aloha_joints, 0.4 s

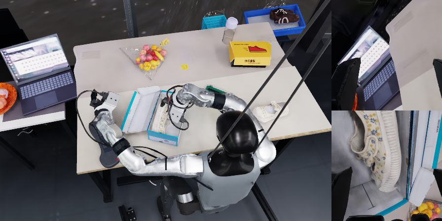R joints -116 -3 60 32 2 10 78, 271 178 176, 20 41 -89, 34 82 46, 69. L joints -22 81 13 36 -20 -1 -37, 358 457 211, 97 15 -18, -3 -69 -72, 59. Camera -326 255 1088, 55 -6 -84, -11 -99 0
[-0.383, 1.411, 0.222, 0.627, -0.348, -0.022, -0.638, 0.71, -2.022, -0.056, 1.051, 0.566, 0.033, 0.172, 1.365, 0.83]

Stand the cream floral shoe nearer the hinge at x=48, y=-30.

[-0.383, 1.411, 0.222, 0.627, -0.348, -0.022, -0.638, 0.69, -1.891, 0.013, 1.156, 0.526, -0.028, 0.172, 1.239, 0.83]
